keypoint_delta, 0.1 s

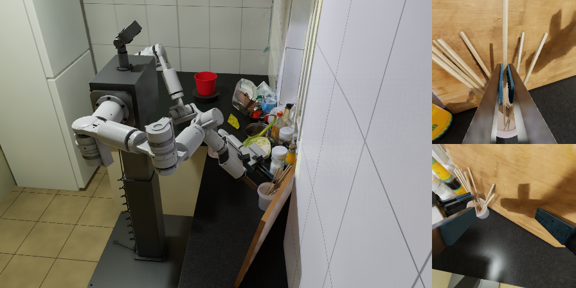R 141 878 1052, 65 76 3, 5 0 -100, 94. L 244 994 1189, 66 29 -70, -73 0 -69, 5. Camera 1165, 0 56 83, 100 0 0

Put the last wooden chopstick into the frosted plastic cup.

R500502501498501506500501497 L500499499487500490511500512
